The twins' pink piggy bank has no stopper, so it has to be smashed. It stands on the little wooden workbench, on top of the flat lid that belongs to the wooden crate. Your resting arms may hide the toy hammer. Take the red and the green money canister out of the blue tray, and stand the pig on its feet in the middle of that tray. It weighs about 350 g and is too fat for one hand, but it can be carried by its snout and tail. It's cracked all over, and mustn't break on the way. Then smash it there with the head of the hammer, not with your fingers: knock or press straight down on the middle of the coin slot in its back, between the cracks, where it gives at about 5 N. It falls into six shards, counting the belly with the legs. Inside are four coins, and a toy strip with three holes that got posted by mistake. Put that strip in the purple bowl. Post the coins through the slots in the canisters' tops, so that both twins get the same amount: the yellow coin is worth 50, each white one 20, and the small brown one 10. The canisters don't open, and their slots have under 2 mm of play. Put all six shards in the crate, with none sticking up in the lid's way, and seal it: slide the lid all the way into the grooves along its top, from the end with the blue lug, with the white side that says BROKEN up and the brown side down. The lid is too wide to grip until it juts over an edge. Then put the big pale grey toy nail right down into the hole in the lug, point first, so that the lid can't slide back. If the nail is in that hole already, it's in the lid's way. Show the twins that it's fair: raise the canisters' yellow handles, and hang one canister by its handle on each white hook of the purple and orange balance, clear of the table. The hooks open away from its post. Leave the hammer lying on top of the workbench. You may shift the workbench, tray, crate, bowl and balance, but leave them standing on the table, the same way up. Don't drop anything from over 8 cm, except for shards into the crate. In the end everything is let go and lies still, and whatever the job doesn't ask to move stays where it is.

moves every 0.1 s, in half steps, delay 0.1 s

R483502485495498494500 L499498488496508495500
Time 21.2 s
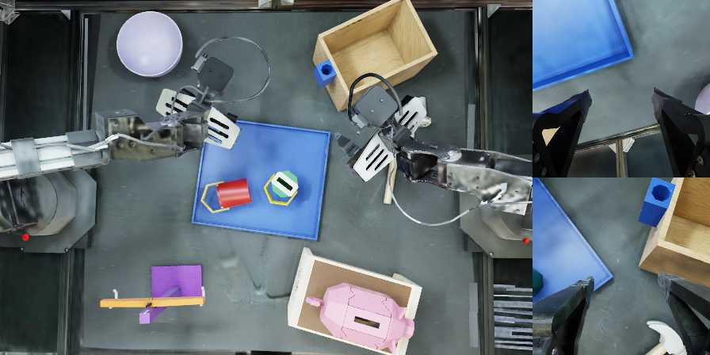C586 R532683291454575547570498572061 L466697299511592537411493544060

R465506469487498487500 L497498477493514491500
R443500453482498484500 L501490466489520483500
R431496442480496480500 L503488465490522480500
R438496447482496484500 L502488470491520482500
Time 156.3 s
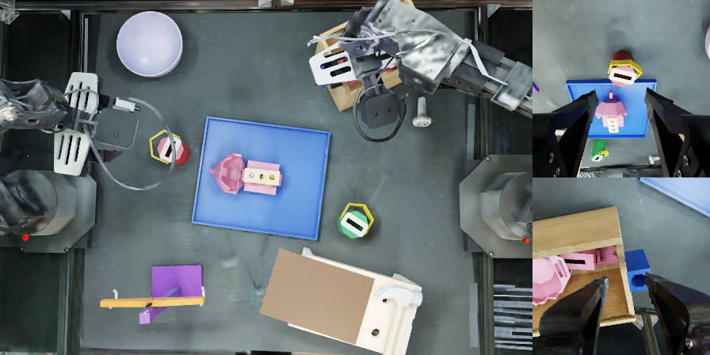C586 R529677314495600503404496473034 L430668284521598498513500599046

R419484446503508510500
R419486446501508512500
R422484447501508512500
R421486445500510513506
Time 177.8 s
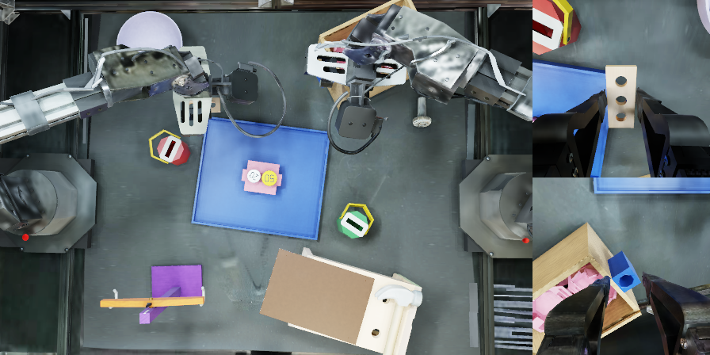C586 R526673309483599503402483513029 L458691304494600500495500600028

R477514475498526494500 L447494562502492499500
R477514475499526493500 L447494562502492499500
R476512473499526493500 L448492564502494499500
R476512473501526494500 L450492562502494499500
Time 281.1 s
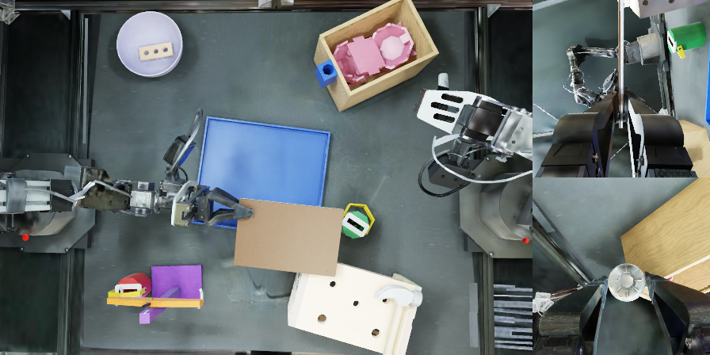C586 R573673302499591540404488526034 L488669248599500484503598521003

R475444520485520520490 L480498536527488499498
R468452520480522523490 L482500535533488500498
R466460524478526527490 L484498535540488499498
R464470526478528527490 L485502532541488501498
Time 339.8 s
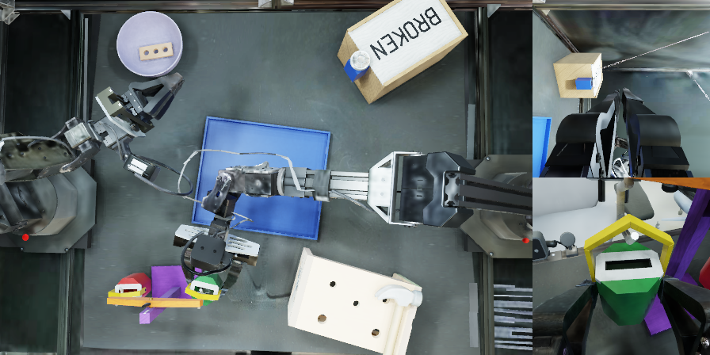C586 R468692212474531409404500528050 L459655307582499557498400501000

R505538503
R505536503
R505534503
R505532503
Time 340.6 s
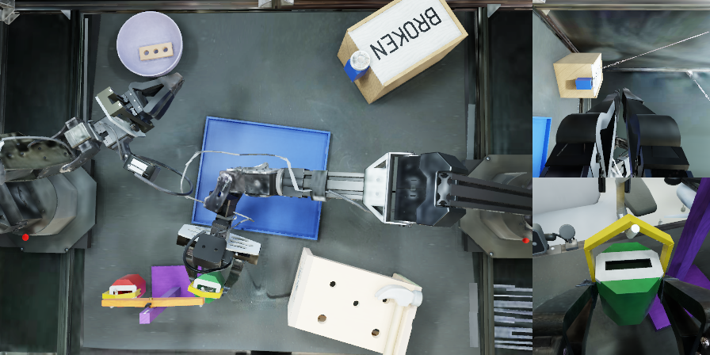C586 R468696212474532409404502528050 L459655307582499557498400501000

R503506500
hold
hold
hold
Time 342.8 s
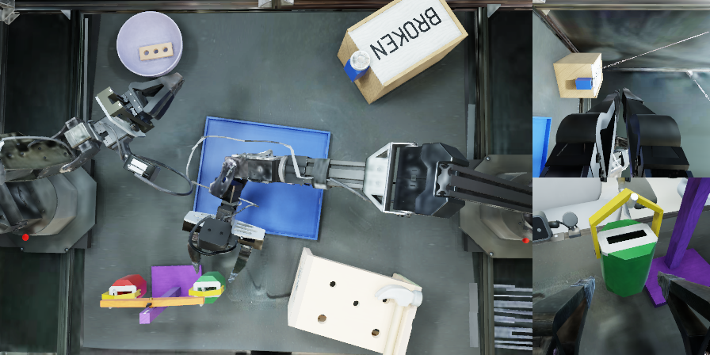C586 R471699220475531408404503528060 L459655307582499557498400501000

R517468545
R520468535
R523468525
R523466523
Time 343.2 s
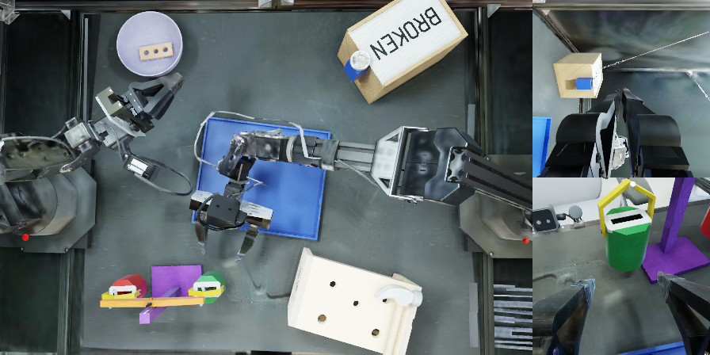C586 R474696228474531409404503528060 L459655307582499557498400501000

R518470526
R512476516
R510478513
R510476510
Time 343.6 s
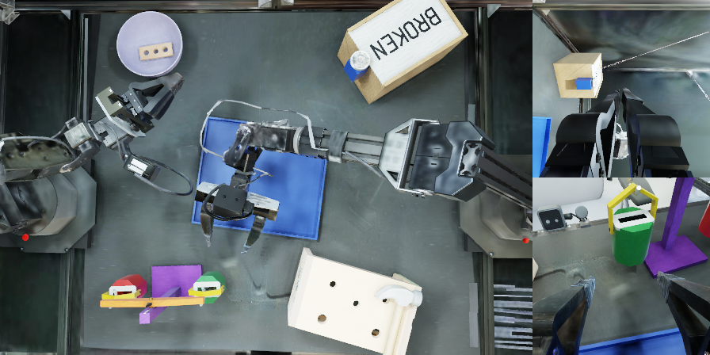C586 R477694232474531409404503528060 L459655307582499557498400501000

R511476514
R510478515
R510484515
R510488513
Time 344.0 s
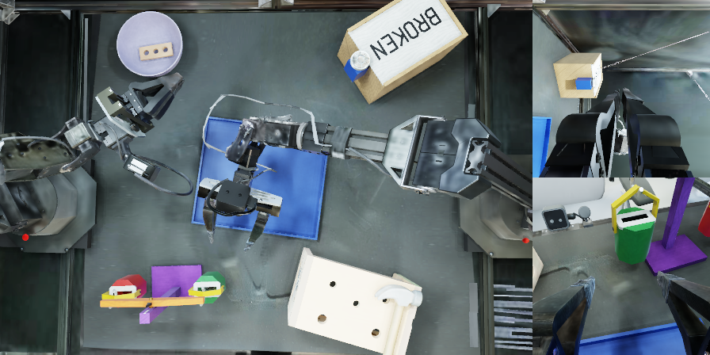C586 R479693234475531408404503528060 L459655307582499557498400501000

R508488507
R504488505
R501484502
R501486502
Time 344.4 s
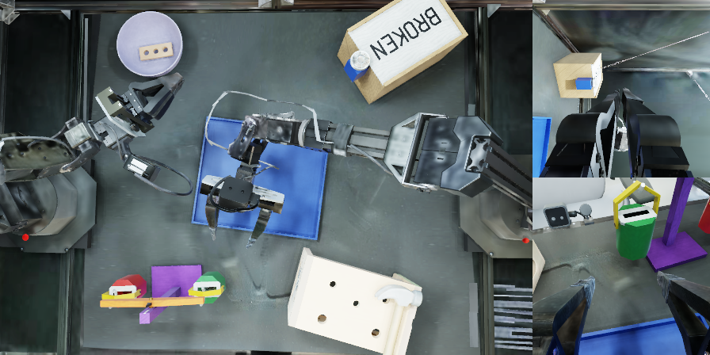C586 R479693235475531408404503528060 L459655307582499557498400501000

R501484502
R501484502
R503488500
R501494502
hold
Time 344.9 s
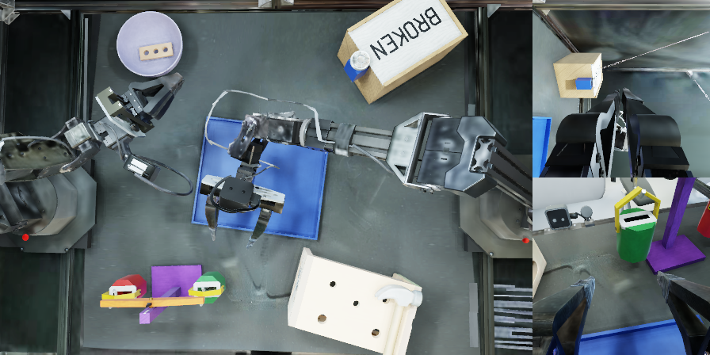C586 R480691235475531409404502527060 L459655307582499557498400501000

hold
hold
hold
hold
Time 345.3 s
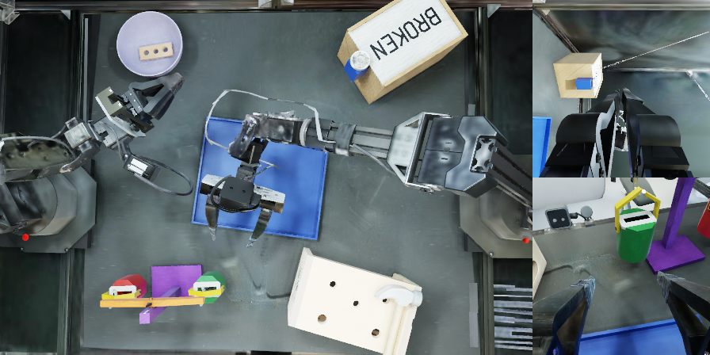C586 R480691235474531409404502527060 L459655307582499557498400501000

hold
hold
hold
hold
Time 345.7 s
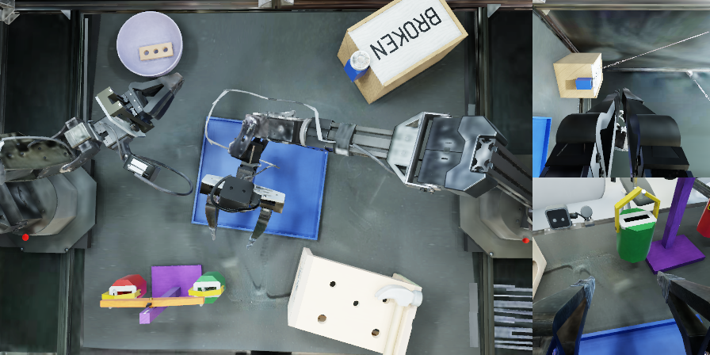C586 R480691235474531409404502528060 L459655307582499557498400501000

hold
hold
hold
hold
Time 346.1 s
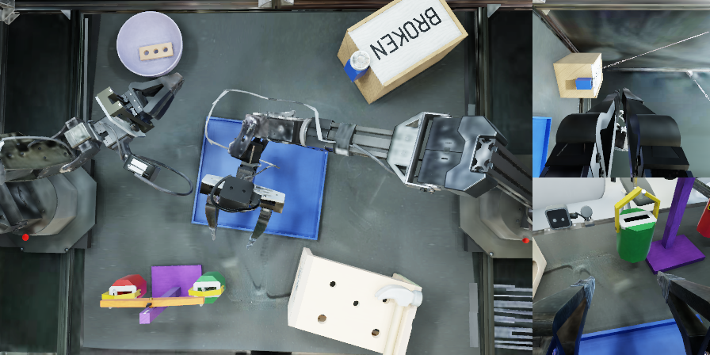C586 R480691235474531409404502528060 L459655307582499557498400501000

hold
hold
hold
hold
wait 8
done
